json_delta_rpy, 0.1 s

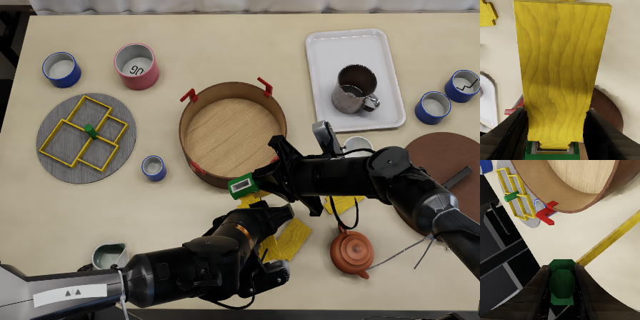R 251 -38 163, 17 77 -61, -48 -48 -74, 18. L 187 -20 149, 50 -20 -84, -28 88 -38, 43. Camera 8 -16 849, 37 3 -93, 3 -100 -1

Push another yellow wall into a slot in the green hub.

{"right": {"position": {"x": -1.1, "y": -0.8, "z": 0.8}, "grip": 0.00}, "left": {"position": {"x": 2.7, "y": 0.9, "z": 0.5}, "grip": 0.33}}
